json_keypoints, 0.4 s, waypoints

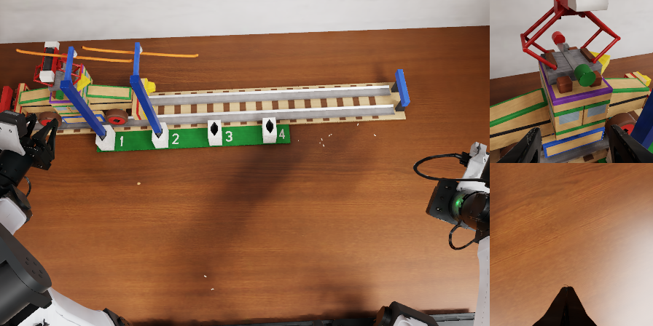R 223 -354 185, 35 -16 -92, -42 -91 0, 0. L 436 424 155, 93 -30 -20, -30 -95 3, 46. Camera 29 22 899, 37 -1 -93, -4 -100 0
{"right": {"points": [180.6, -335.1, 295.2, 227.3, -345.4, 184.7, 218.9, -363.6, 184.6]}, "left": {"points": [324.4, 459.7, 179.6, 426.3, 392.1, 156.4, 446.1, 455.2, 154.1]}}

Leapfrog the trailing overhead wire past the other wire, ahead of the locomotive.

{"right": {"points": [179.9, -336.5, 294.6, 227.5, -345.6, 184.4, 219.3, -363.9, 184.2]}, "left": {"points": [289.2, 442.7, 164.0, 390.7, 374.0, 141.5, 411.8, 437.6, 142.4]}}
